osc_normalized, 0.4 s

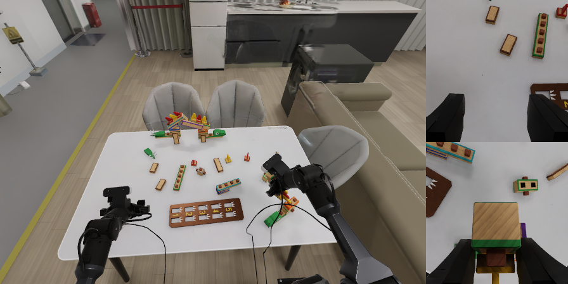R 313 -238 275, 47 4 -88, 53 -81 25, 31. L 270 302 234, 68 3 -73, 3 -100 -1, 52. Camera -68 23 907, 69 -3 -72, -5 -100 0

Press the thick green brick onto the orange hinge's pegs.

[0.002, -0.138, 0.004, -0.333, -0.004, 0.280, 1.00, 0.000, 0.000, 0.000, 0.000, 0.000, 0.000, -0.29]
